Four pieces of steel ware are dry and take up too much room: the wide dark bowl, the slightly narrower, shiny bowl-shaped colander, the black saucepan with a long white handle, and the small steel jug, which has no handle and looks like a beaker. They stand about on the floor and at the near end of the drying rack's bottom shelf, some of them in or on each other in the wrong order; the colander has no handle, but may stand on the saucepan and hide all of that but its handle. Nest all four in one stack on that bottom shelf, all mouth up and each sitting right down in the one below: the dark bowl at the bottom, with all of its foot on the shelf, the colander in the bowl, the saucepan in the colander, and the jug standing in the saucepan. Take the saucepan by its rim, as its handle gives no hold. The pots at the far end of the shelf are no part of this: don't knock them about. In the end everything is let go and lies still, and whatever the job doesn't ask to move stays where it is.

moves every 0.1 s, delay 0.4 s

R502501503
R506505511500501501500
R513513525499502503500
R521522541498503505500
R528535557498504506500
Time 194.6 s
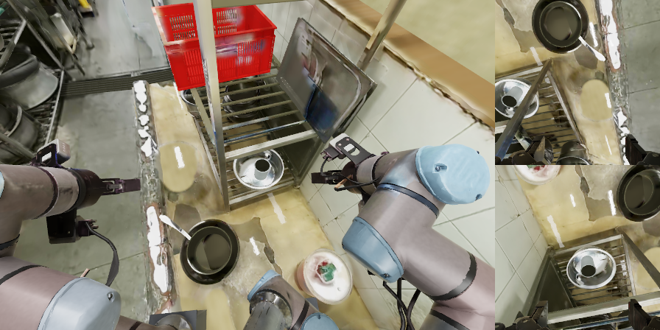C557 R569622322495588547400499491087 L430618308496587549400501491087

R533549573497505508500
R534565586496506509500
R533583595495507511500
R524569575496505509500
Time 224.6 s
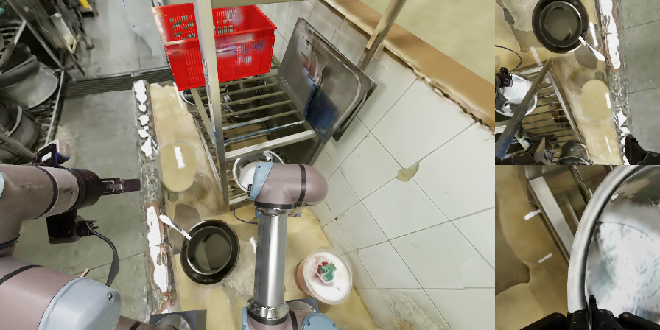C557 R538788380505595530516469594005 L430618308496587549400501491087

R511469416506530500495
R509474437505522500495
R506482458503515500495
R504489475502509500495
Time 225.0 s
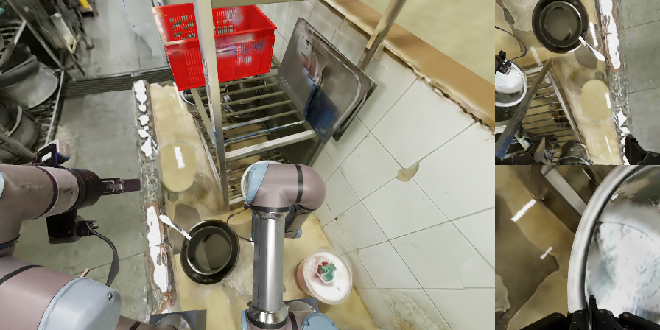C557 R541783354516594531545465582005 L430618308496587549400501491087

R502495486501505500495
R501498493
R501499496
R501500497
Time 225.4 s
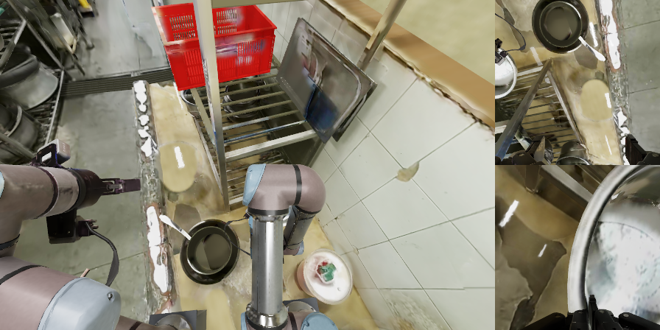C557 R543776336523592531561462569005 L430618308496587549400501491087

R501500498
R501500498
R501500498
R501500498
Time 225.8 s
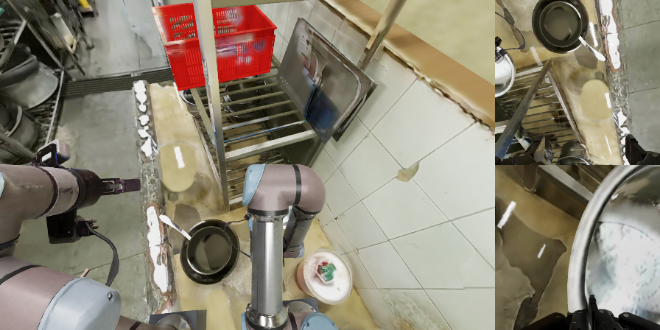C557 R543775335523592531563461567005 L430618308496587549400501491087

R501500498
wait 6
R497507499500501500495
R492526495499504501495
R484553487497510503495
R476584476495515504495
R471608462494520504495
R469624449494523504495
R476600455495519502495
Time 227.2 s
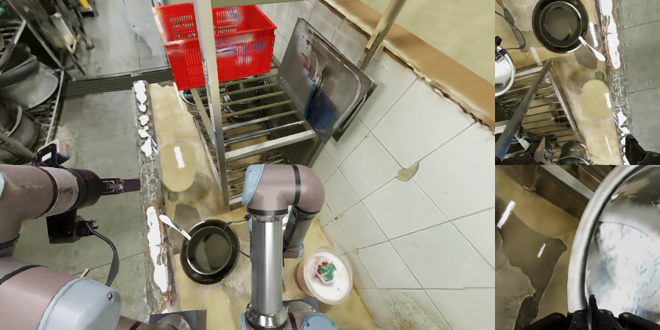C557 R543778334524592530565462566005 L430618308496587549400501491087

R480598449495518501495
R485587449496516500495
R489572454496513500495
R493552465497510500495
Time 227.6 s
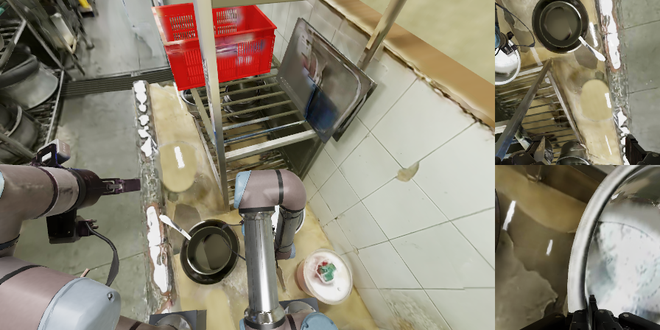C557 R537800327524594523575466558005 L430618308496587549400501491087

R496532477498506500495
R498518486499503500495
R499509492
R499505495
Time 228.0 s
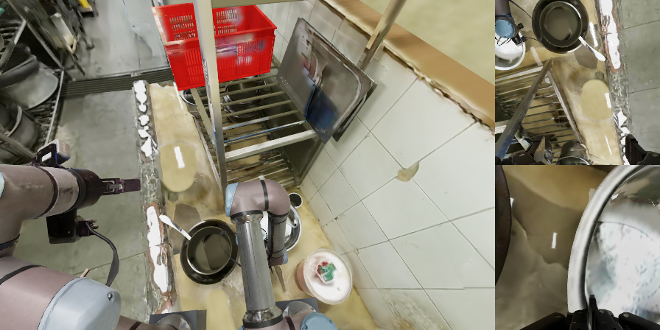C557 R533823315527595516583469547005 L430618308496587549400501491087

R500503497
R500502498
R500502498
R500502498
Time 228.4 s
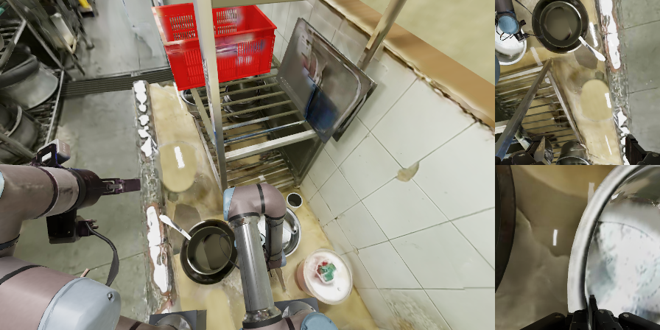C557 R532826312527595515584469545005 L430618308496587549400501491087

R500502498
R500501498
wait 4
R500507499500501500495
R500513499
R500516499500502500495
R500519500
R500521500
R500520500
R500517500
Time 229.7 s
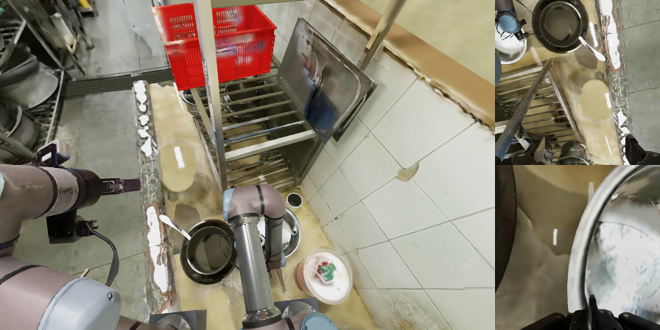C557 R532828311527595515584469544005 L430618308496587549400501491087

R500514500
R500511500
R500509500
R500507500
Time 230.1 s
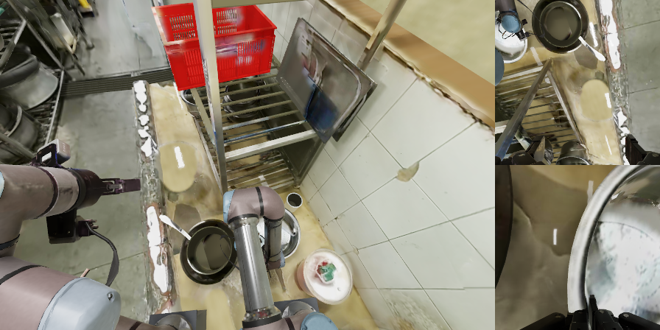C557 R532833311527595514585469543005 L430618308496587549400501491087

R500505500
R500504500500501500514
R500503500500501500514
R500502500500501500514
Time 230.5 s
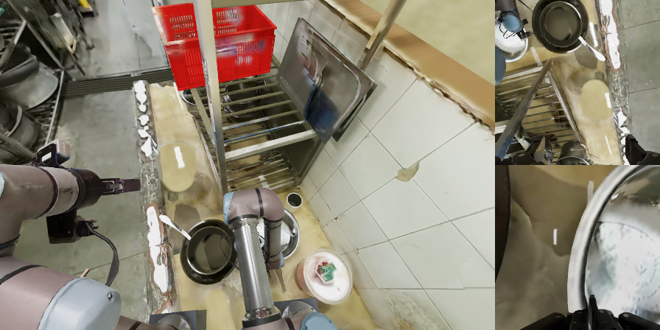C557 R532836311527595514585469543005 L430618308496587549400501491087

R500501500500500500514
R498495499499500500507
R496489498
R495483497
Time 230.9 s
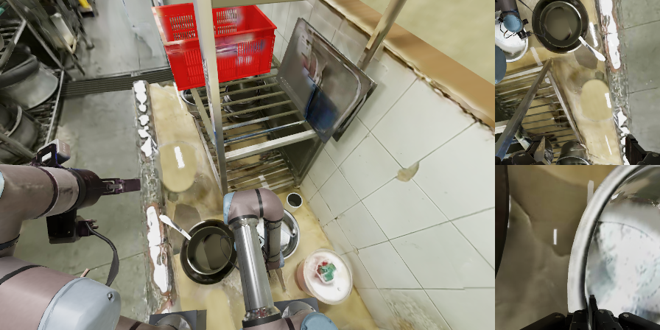C557 R532837311528595514585469543012 L430618308496587549400501491087

R495484498
R495483498
R495481498
R494479498
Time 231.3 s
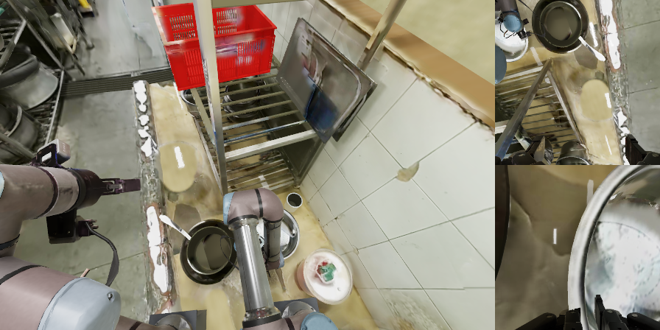C557 R532835311528595514585469543019 L430618308496587549400501491087

R495483498
R495482498500500500540
R494481498500500500540
R494479497500500500540
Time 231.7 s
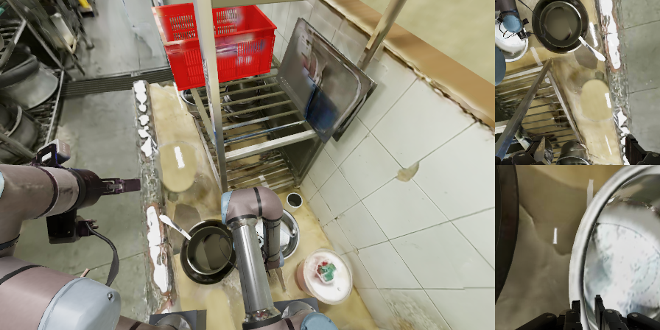C557 R530831310528595514585469543019 L430618308496587549400501491087

R495483498500500500540
R496488499500500500531
R498493499500500500516
R499496500
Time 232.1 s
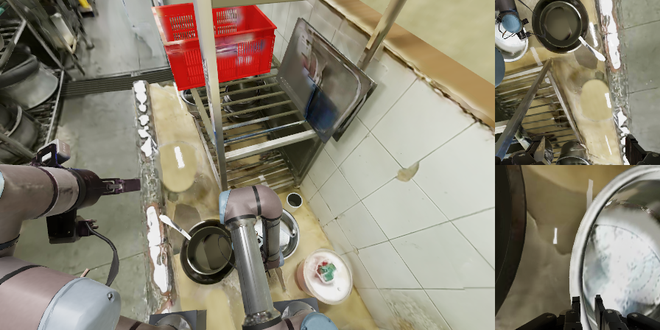C557 R529827310528595514585469543031 L430618308496587549400501491087

R499498500
hold
hold
hold
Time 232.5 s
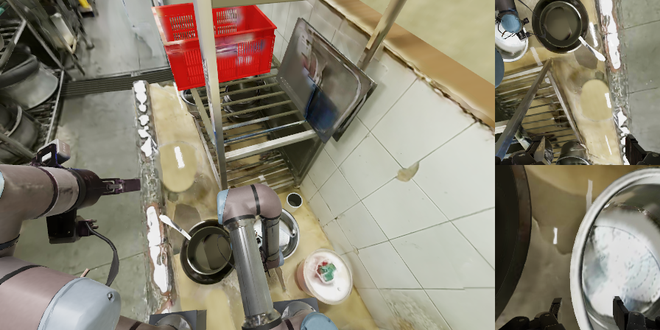C557 R528824309528595514585469543061 L430618308496587549400501491087

L501502502499501500500
L502509506498503501500
L504521513496507502500
L506535520493511503500
L508552527490516503500
L509567532487521504500
L509582535485526503500
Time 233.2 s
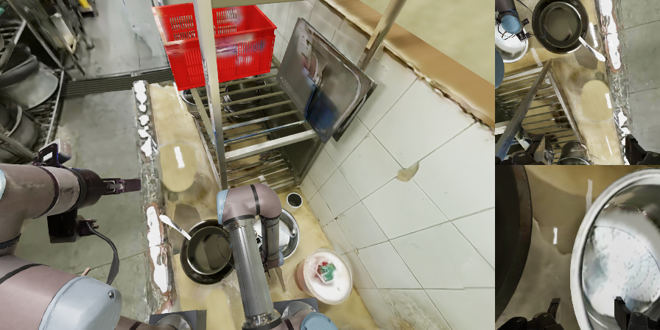C557 R528824309528595514585469543062 L430619309497588548400501492087

L508595536484530502500
L507607533483533500500
L504617529484535498500
L502624522484536496500
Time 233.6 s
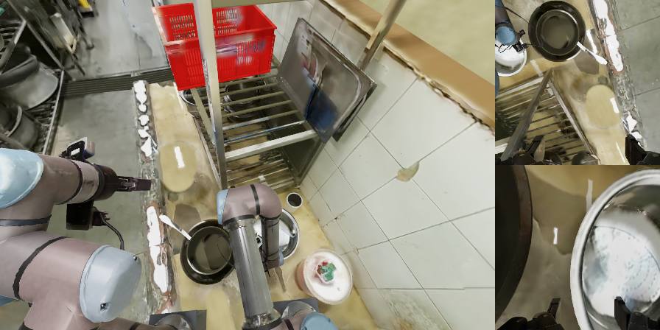C557 R528824309528595514585469543062 L432632316501592540400498507087

L500628513486537493500
L499629504487537490500
L498627495489536488500
L498623486491534486500
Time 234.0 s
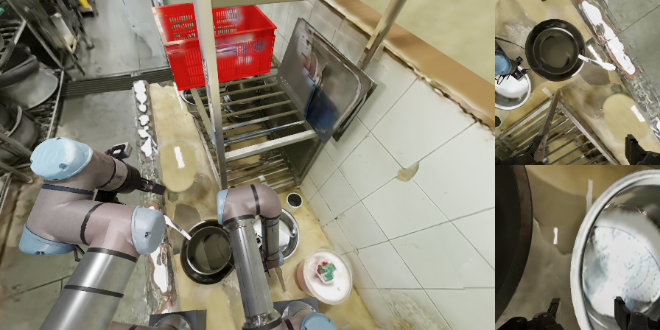C557 R528824309528595514585469543062 L434658324510596526406501534087

L498615479494532485500
L498606474496529484500
L499595471498526484500
L500582470499522485500
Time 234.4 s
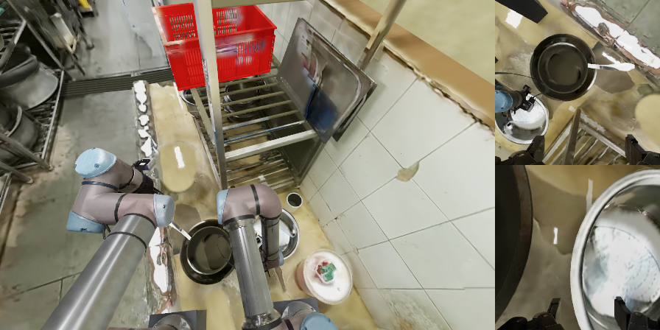C557 R528824309528595514585469543062 L434689326523597510421513560087

L501569471500519486500
L502554475500515489500
L502538481501510492500
L501524487500506495500
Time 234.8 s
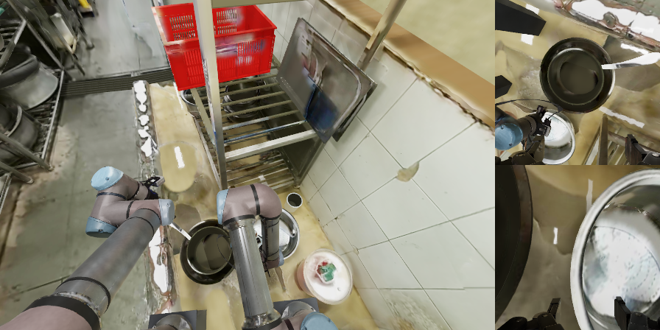C557 R528824309528595514585469543062 L433714320537593500440524577087

L500514492500503497500
L500507496
L500504498
L500502499
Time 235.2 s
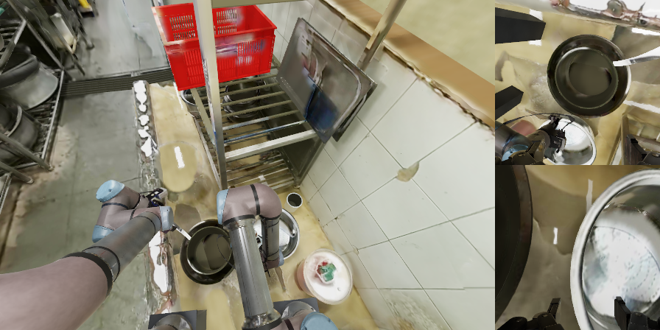C557 R528824309528595514585469543062 L434726314544589495452528583087

hold
hold
hold
L500503500501501500500
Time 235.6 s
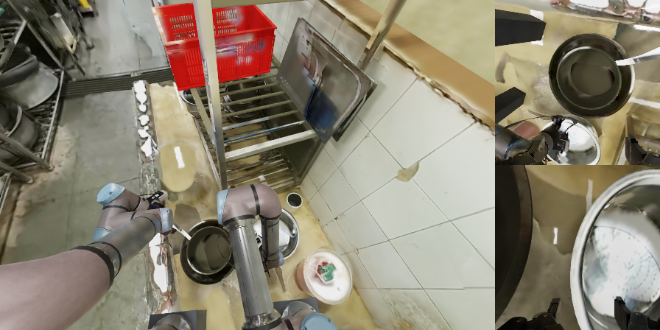C557 R528824309528595514585469543062 L434727313545589495453529584087

L500509501502504500500
L499519503503509500500
L499531506505514500500
L499544508507520501500
L499557509509526501500
L499570508510531501500
L500581506512536501500
